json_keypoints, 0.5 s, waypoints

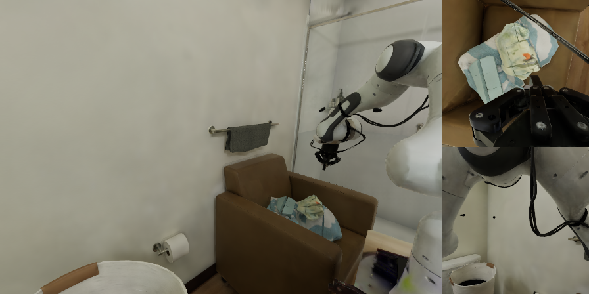R 369 -625 98, 13 -23 -96, -99 0 -14, 0. Camera 131 530 458, 64 -73 -24, -75 -66 1
{"arm": {"points": [353.1, -596.9, 213.5, 378.9, -625.0, 99.3, 359.1, -625.0, 96.6]}}

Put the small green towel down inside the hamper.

{"arm": {"points": [339.4, -585.0, 121.7, 387.3, -635.4, 17.8, 331.3, -597.9, -2.4]}}
